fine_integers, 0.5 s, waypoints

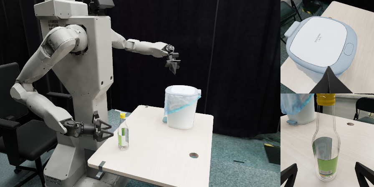R 280 -249 120, 80 56 -20, 58 -82 0, 89. L 517 286 334, 37 -70 -61, -89 -47 0, 0. Camera 771 -1126 698, -32 88 -34, 94 34 0
27954,-24914,12029,-20779,-6535,-16875,8860,51703,28623,33399,21194,-12812,10355,0

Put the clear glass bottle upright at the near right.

done
